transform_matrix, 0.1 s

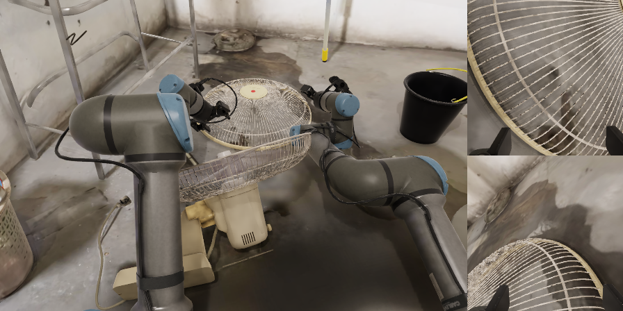R 1064 -163 100, 85 29 -43, -7 -76 -65, 88. L 848 191 95, 49 -39 -78, 20 -82 54, 88. Camera -200 -2 863, 75 10 -66, 12 -99 -2
right matrix: 0.520 -0.067 0.851 1.064 -0.579 -0.760 0.294 -0.163 0.628 -0.646 -0.434 0.100; gripper: 0.088
left matrix: 0.847 0.199 0.493 0.848 0.420 -0.819 -0.392 0.191 0.325 0.539 -0.777 0.095; gripper: 0.088

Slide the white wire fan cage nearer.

right matrix: 0.524 -0.054 0.850 1.069 -0.586 -0.747 0.314 -0.150 0.618 -0.663 -0.423 0.100
left matrix: 0.840 0.220 0.496 0.862 0.454 -0.787 -0.418 0.187 0.298 0.576 -0.761 0.085
